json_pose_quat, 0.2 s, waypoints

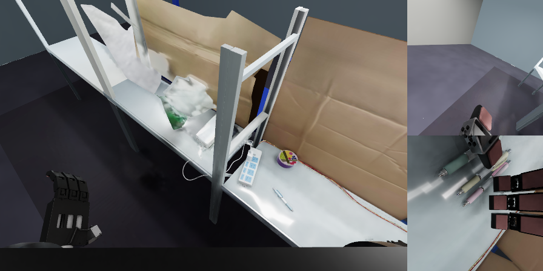R 216 -674 23, 55 69 -47, 79 -61 3, 29, tips -22 93 160, -29 121 150, -39 140 125, -37 160 100. L 319 485 220, 56 0 -83, -52 -77 -36, 122, tips -34 -91 164, 69 -223 214, 65 -250 188, 62 -267 155. Base. Camera 111 0 931, 64 0 -77, 0 -100 0
{"right": {"position": [0.216, -0.674, 0.023], "rotation": [0.213, -0.766, -0.387, -0.466], "gripper": 0.029, "thumb": [-0.022, 0.093, 0.160], "index": [-0.029, 0.121, 0.150], "middle": [-0.039, 0.140, 0.125], "ring": [-0.037, 0.160, 0.100]}, "left": {"position": [0.319, 0.485, 0.220], "rotation": [0.101, -0.900, 0.323, -0.276], "gripper": 0.122, "thumb": [-0.034, -0.091, 0.164], "index": [0.069, -0.223, 0.214], "middle": [0.065, -0.250, 0.188], "ring": [0.062, -0.267, 0.155]}, "base": [0.000, 0.000, 0.000]}

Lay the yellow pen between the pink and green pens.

{"right": {"position": [0.204, -0.670, 0.025], "gripper": 0.032, "thumb": [-0.021, 0.093, 0.160], "index": [-0.029, 0.124, 0.152], "middle": [-0.038, 0.144, 0.129], "ring": [-0.036, 0.165, 0.104]}, "left": {"position": [0.320, 0.485, 0.221], "middle": [0.064, -0.250, 0.188]}, "base": [0.000, 0.000, -0.004]}
